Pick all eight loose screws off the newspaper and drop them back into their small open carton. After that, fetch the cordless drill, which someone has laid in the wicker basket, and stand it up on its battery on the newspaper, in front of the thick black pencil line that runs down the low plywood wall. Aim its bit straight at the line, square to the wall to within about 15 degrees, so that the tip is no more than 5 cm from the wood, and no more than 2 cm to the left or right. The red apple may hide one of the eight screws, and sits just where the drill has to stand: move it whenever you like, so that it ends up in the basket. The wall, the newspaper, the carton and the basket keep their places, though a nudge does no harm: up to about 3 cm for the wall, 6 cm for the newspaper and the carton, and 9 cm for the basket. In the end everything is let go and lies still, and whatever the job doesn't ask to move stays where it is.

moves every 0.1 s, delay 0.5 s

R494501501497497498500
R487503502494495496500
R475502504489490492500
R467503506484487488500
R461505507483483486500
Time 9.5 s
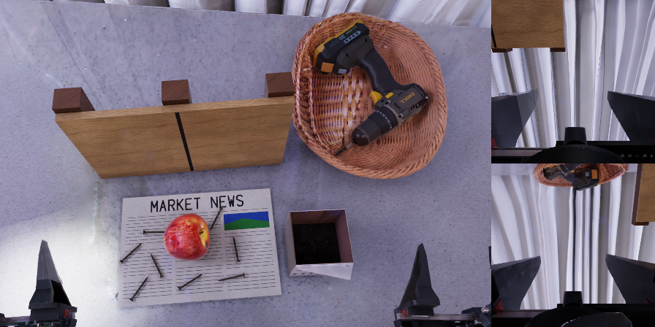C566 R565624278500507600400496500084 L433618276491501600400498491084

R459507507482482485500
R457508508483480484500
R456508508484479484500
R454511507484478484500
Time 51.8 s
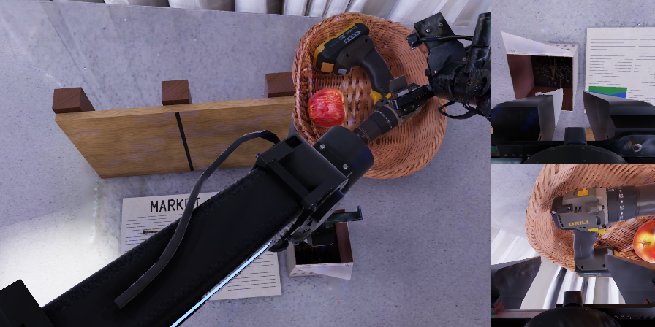C566 R576650359490576564409519463083 L512650288508599506401509487025

L445534494499487502500
L452533495499489501500
L469526498500494500500
L482520499
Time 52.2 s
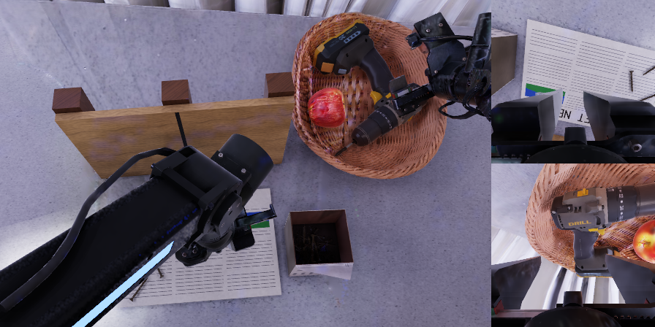C566 R576650359490576564409519463083 L488657284502600502406503466025

L494510500
L498504499
hold
L499500498
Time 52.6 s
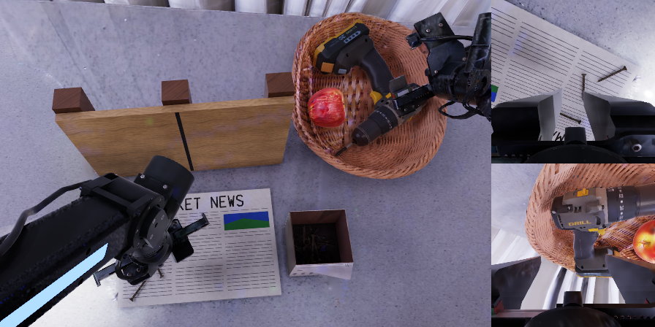C566 R576650359490576564409519463083 L467670281499600498414499449025

L499500498
L499500498
L499500498
hold
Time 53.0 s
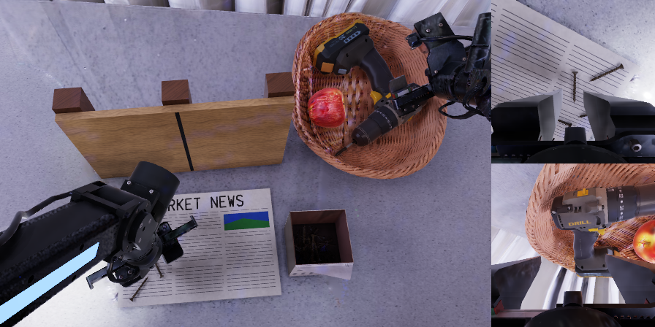C566 R576650359490576564409519463083 L465674281500600500415500448025

hold
hold
hold
L500503501
L501506502
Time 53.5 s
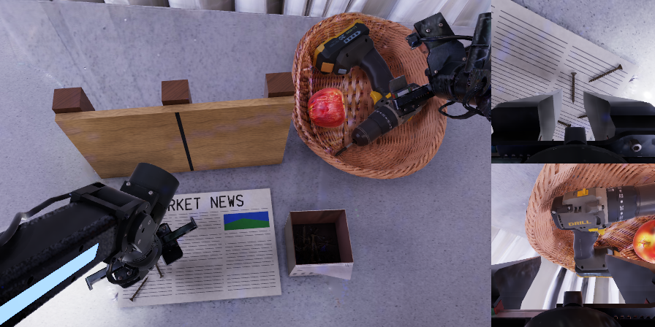C566 R576650359490576564409519463083 L464674281500600499414499448025

L501506501
L501506501
L501507501
L500506501
L500506500
L500507500
L500506500
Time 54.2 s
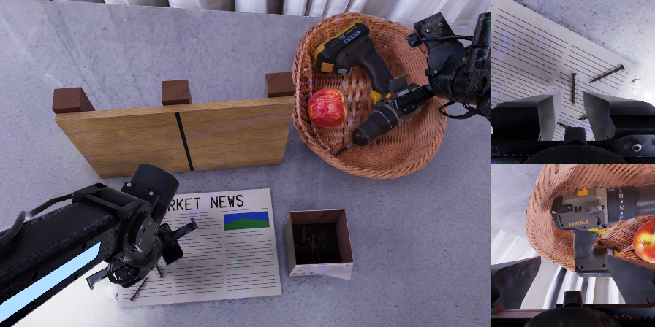C566 R576650359490576564409519463083 L465676281500600499414500449025

L500506501
L501507501
L500505500500500500475
L500500500500500500475
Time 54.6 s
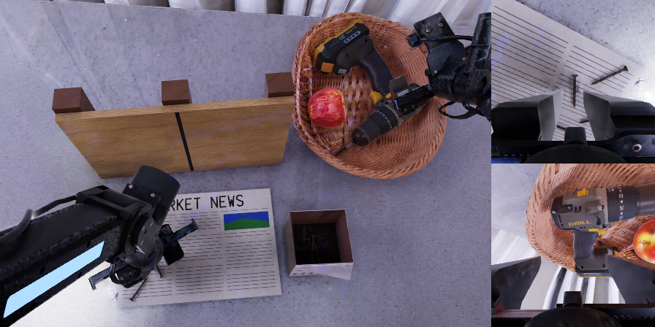C566 R576650359490576564409519463083 L464678281500600499414500449025

L500500500500500500488
L498500498499500501495
L500500499500500500495
L500500499499500500495
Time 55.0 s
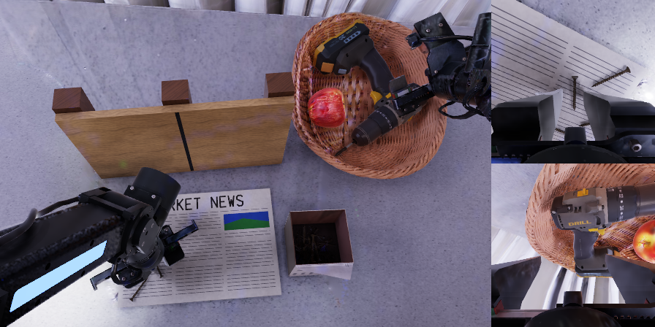C566 R576650359490576564409519463083 L465679282501600500414501449018

hold
hold
L504491502
L509483504
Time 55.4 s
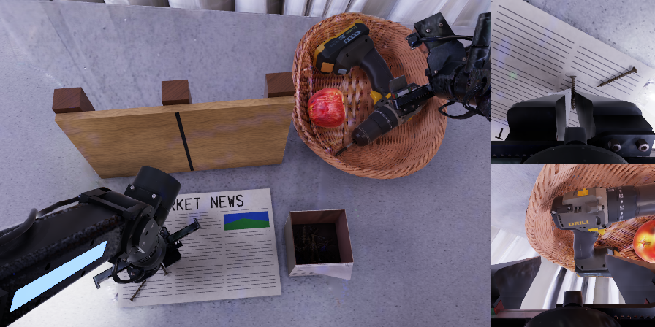C566 R576650359490576564409519463083 L466679282503600500414502449005

L527469510503505499495
L542461514505510498495
L554458516507514496495
L558461513506516495495
L563466509506517494495
L566470507507519494495
L569477502506519494495
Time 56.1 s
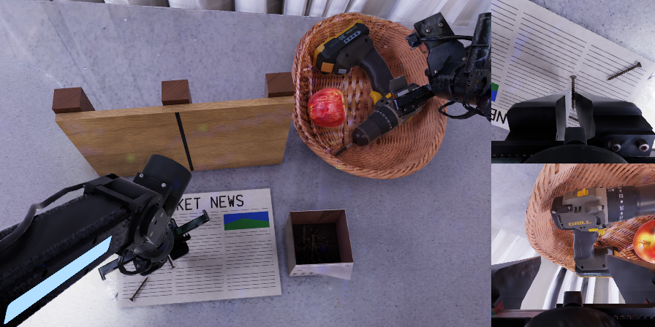C566 R576650359490576564409519463083 L472671285504600502412504453005

L571481499506519493495
L566493494504515495495
L559503492503510496495
L537512493502505498495
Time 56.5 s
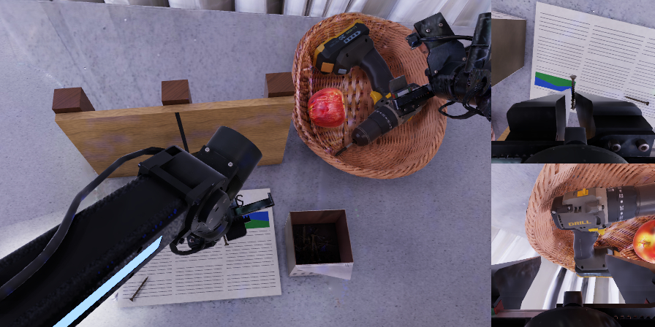C566 R576650359490576564409519463083 L499655291514598511404516477005

L521516497
L509510503501499499521
L504505503501499500521
L502501502501499500515
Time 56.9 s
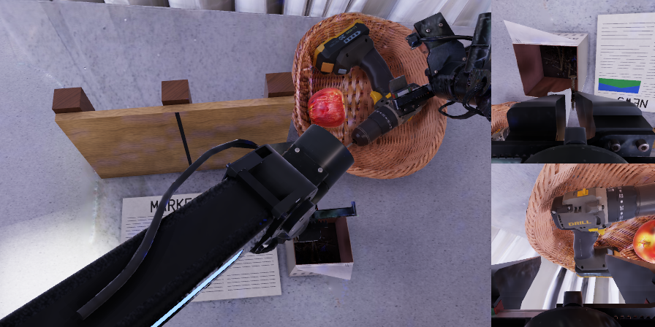C566 R576650359490576564409519463083 L522651290523597513403523497005

L502500502
L502500502
L502500502
L502500502
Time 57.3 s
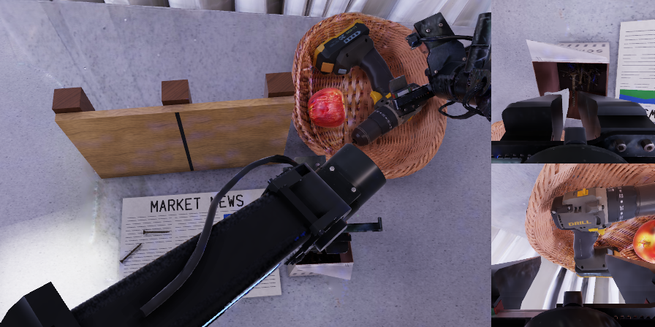C566 R576650359490576564409519463083 L529656288524596512403524500017

L502500502
hold
hold
hold
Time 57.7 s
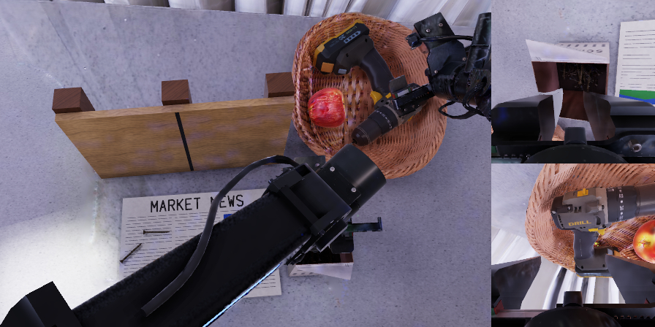C566 R576650359490576564409519463083 L530656289524596513403524500025

hold
L494491500500498500500
L488483501499496500500
L470481502496482501500
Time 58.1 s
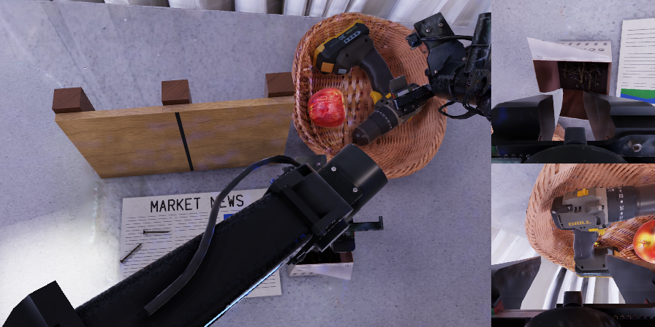C566 R576650359490576564409519463083 L530656289524596513403524500025

L455485503493470502500
L444495502491462502500
L441502501490459502500
L440510500490457502500
L440514499491457502500
L439520499492458502500
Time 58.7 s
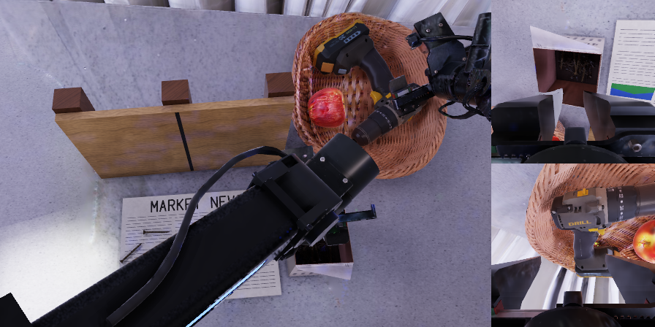C566 R576650359490576564409519463083 L522649290521597515405524481025

L440523500493459502500
L440528500494459502500
L440532500495460502500
L446533501495464502500
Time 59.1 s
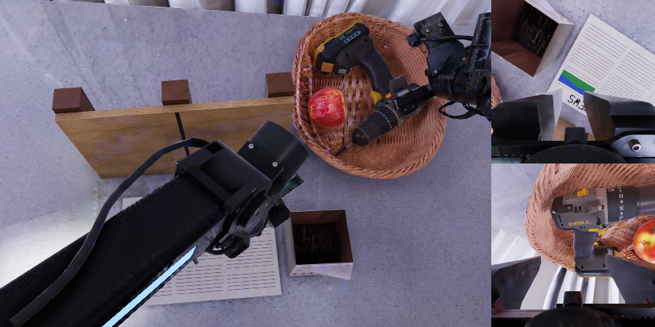C566 R576650359490576564409519463083 L502651291513598513424518438025

L453533502496468502500
L469527502497478501500
L480521502498487501500
L491511500499494500500
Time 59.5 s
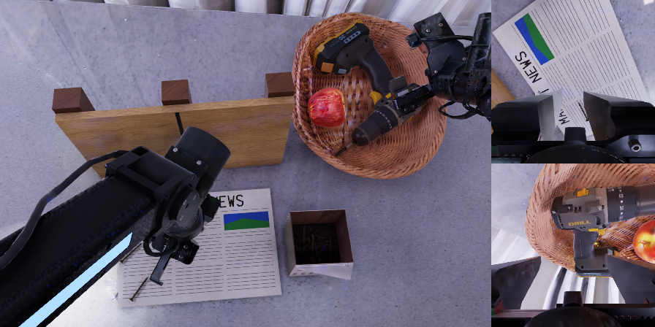C566 R576650359490576564409519463083 L476662291503600508472509405025

L495504497
L497501495
L498501494
L498501495
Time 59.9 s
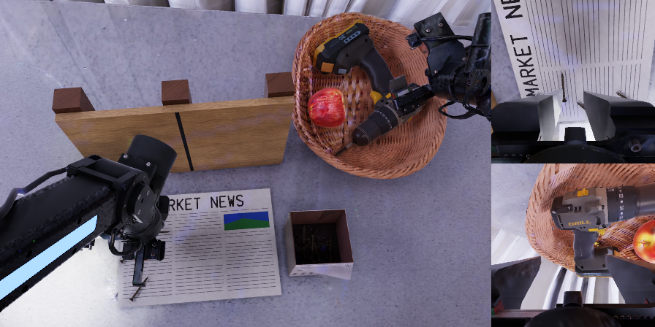C566 R576650359490576564409519463083 L464672293500600506500506400025

L497501494
L498500496
L499500497
L500500498
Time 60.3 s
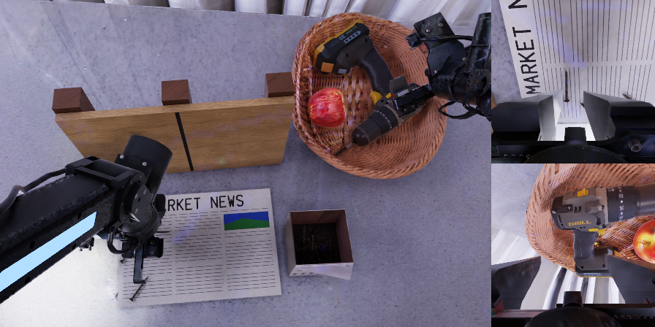C566 R576650359490576564409519463083 L463673293500600506504506400025

hold
hold
L500502502
L500503504
L500503506
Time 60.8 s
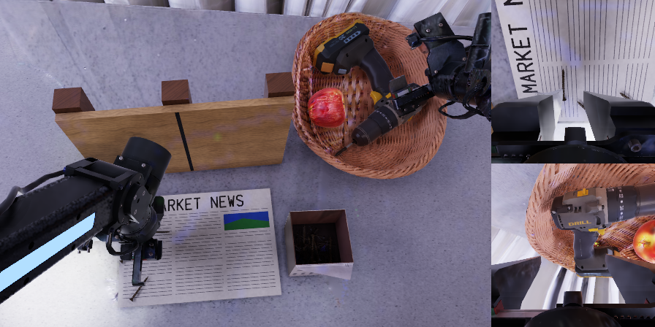C566 R576650359490576564409519463083 L462674292500600505504505400025

L501503508
L501504508
L501505507
L501506508
L501504507
L501504505
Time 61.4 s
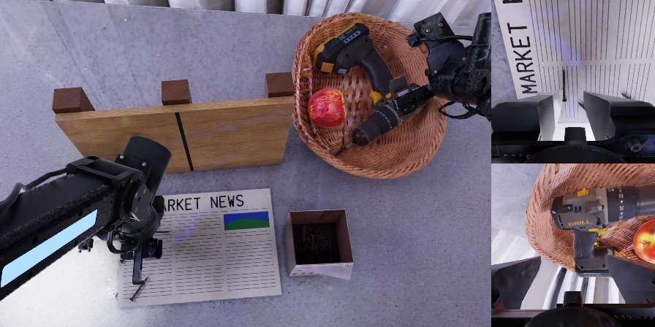C566 R576650359490576564409519463083 L462675293499600504505504400025

L501505504
L501505504
L501506503
L500507502
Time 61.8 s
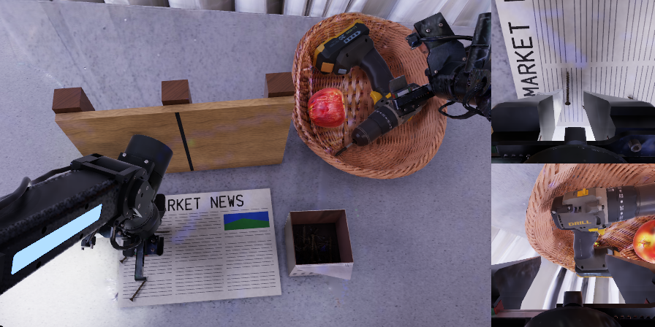C566 R576650359490576564409519463083 L462677294499600504505504400025

L500505501501501500474
L500503501500501500474
L500500500500500500488
L500500500500500500495
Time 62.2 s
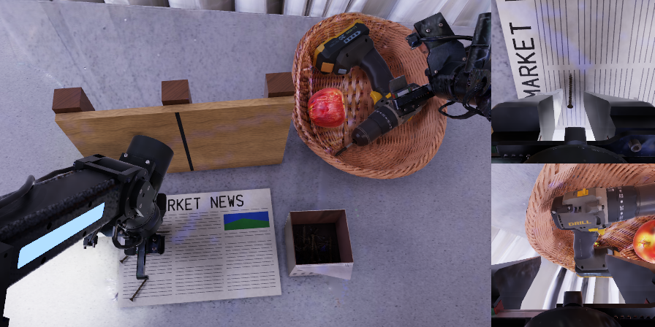C566 R576650359490576564409519463083 L462678295499600504505504400025

L500501500500500500495
L500500500500500500495
L504491498500502500495
L508481497500504500495
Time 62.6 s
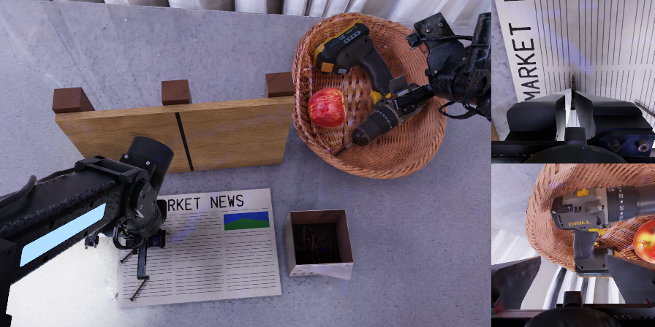C566 R576650359490576564409519463083 L462679295500600505505505400005

L525467492502516499495
L538458489504528499495
L549457488505537498495
L553462488505540498495
L555469490506541499495
L558473492506542499495
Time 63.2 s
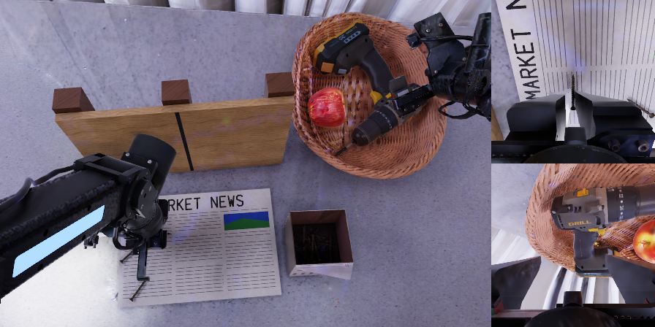C566 R576650359490576564409519463083 L465672294500600505499505400005

L559479495507542499495
L560483497508542499495
L561490499508542499495
L562494502509543498495
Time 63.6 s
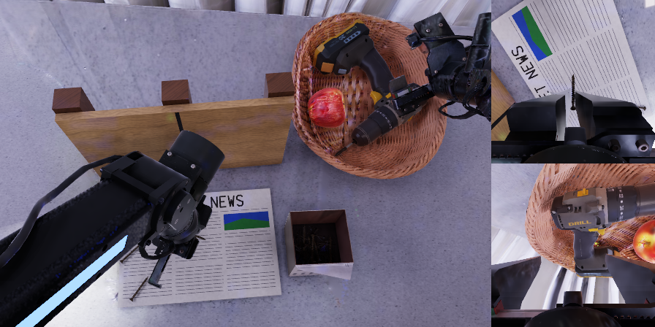C566 R576650359490576564409519463083 L483659290506599510458512410005

L557502504508539498495
L552507506508536498495
L537511506507525498495
L525511505505516498495
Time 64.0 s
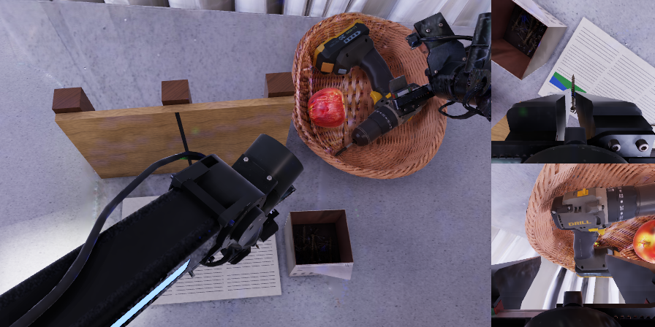C566 R576650359490576564409519463083 L506651288514598514419519445005

L514506505503508498521
L509501504502504498521
L507498504502502498515
L507498504502502498500
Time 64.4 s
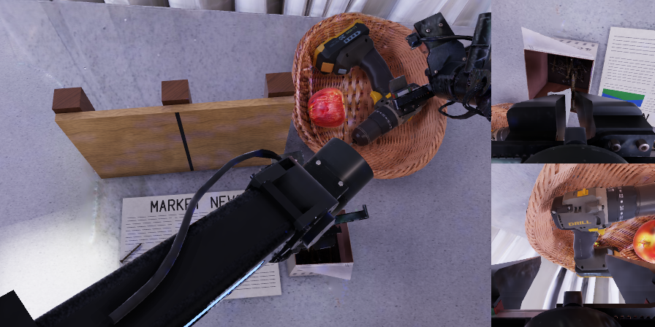C566 R576650359490576564409519463083 L527654289522597513403523493005

L506499503
L506499503
L504499502
L503499501
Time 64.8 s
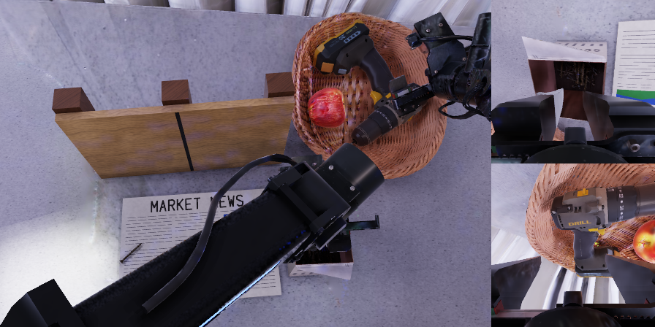C566 R576650359490576564409519463083 L529656289522597513403523498024

hold
hold
hold
hold
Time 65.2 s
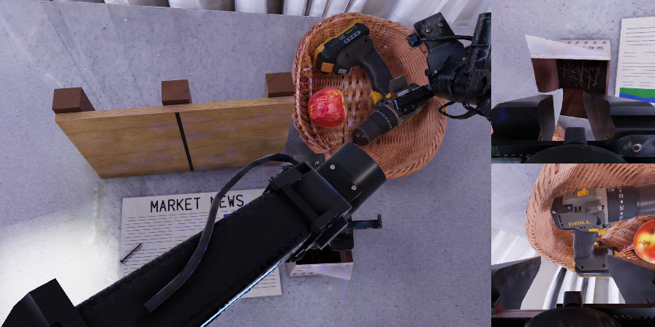C566 R576650359490576564409519463083 L530656290524596514403524500025

L494492498
L488484497
L462486491501506505500
L439494486501512511500
L425506483500517515500
L422514482500521515500
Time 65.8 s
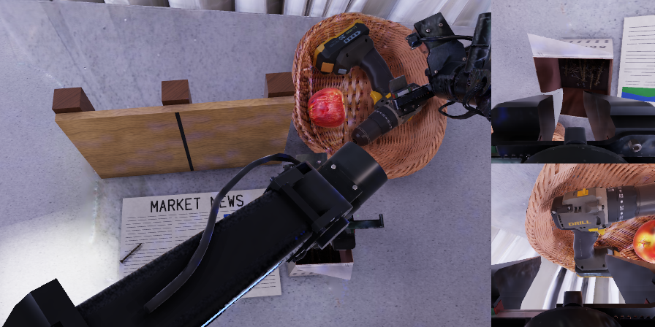C566 R576650359490576564409519463083 L530655290524596514403525500025

L422521482498522514500
L425523483497522512500
L427526484496521509500
L428528484496520507500
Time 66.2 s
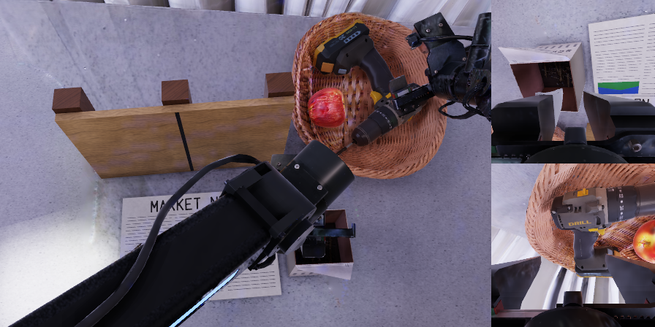C566 R576650359490576564409519463083 L512651285518598512402516513025

L436529485496517505500
L444528487496514504500
L463523492498509502500
L477518495500505500500
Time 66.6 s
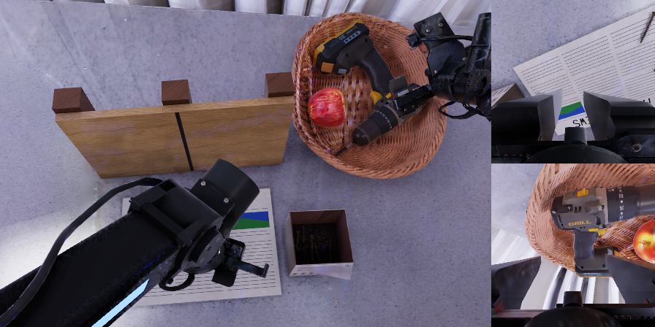C566 R576650359490576564409519463083 L486659278506600505406504534025

L491510497
L497504497
L500500497
L500500496
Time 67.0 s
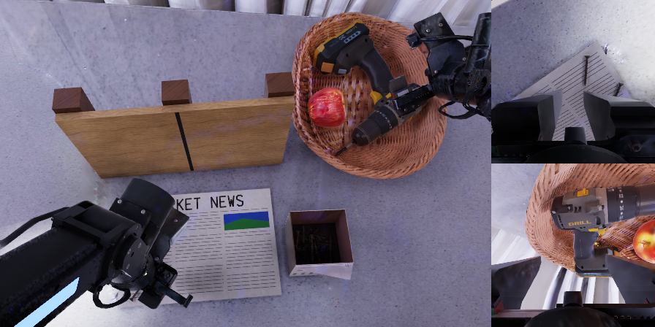C566 R576650359490576564409519463083 L462670273500600498414501550025

L500500496
L500500496
L500500496
L500500497
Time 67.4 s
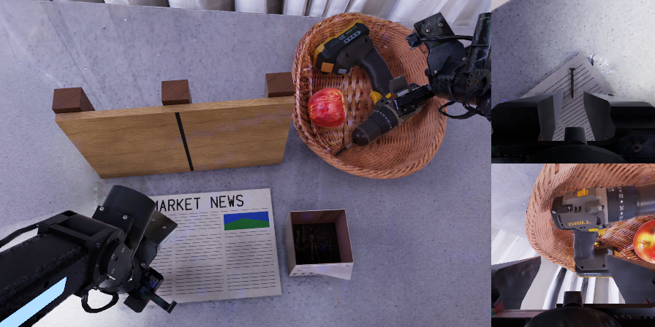C566 R576650359490576564409519463083 L458673273499600499415500553025

hold
hold
hold
hold
L499503500
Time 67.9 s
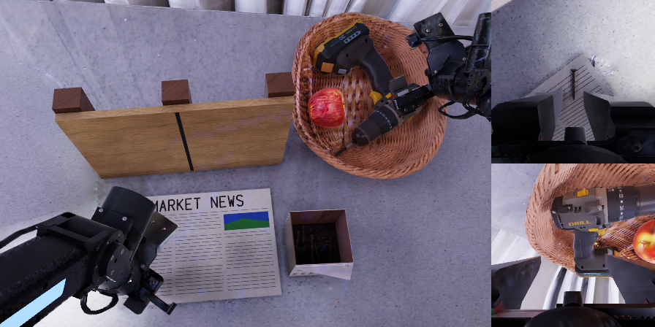C566 R576650359490576564409519463083 L458673272500600499416501554025

L499506500
L499507501
L500507502
L500508502
L500507502
L501507502
L501507502
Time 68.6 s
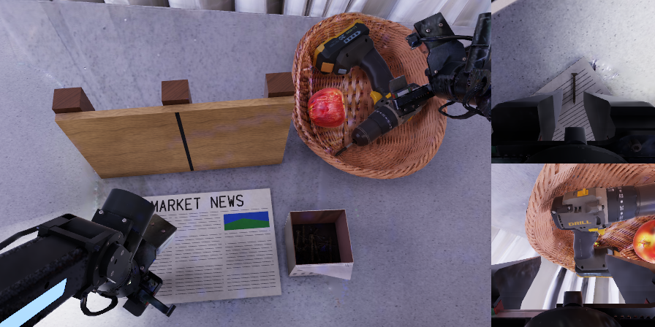C566 R576650359490576564409519463083 L458675271500600498415501553025

L500507502
L501507502
L501508502
L500500500500500500500
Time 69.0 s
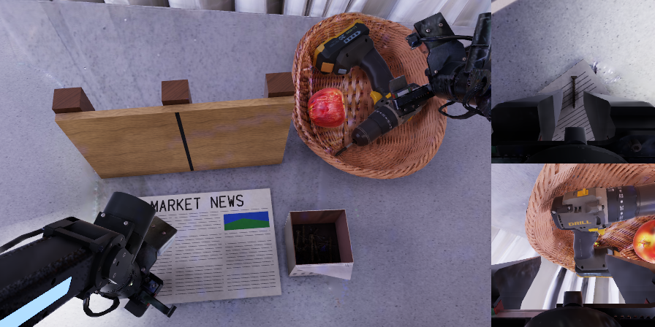C566 R576650359490576564409519463083 L458677271500600498415501553025

L500500500
L500502499
L500502499
L500502499499500500474
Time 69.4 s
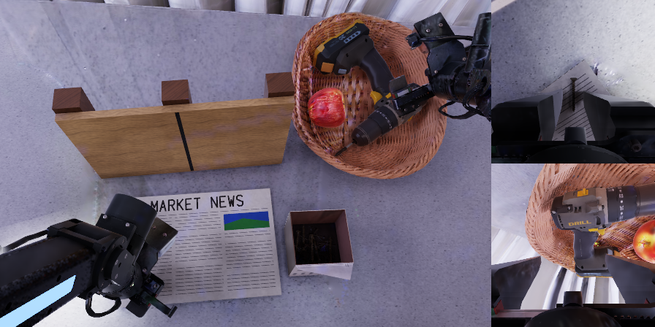C566 R576650359490576564409519463083 L458679271500600498415501553025

L500501499499500500474
L495501502501500503488
L493501503502500504496
L493501503502500504500
L493501503502500504500
L494501503501500504496
L494501503501500504496
